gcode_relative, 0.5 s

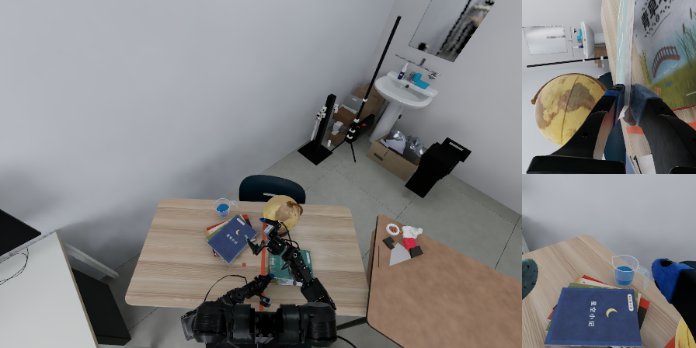R 352 42 334, 63 78 -5, 78 -63 2, 93. L 216 -46 100, 53 -80 -27, -14 24 -96, 4. Camera -71 34 1253, 62 -2 -79, 1 -100 3

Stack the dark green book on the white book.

T2 G91 G1 X-0.8 Y0.4 Z-5.6 A1.0 B0.5 C0.0 S0.0
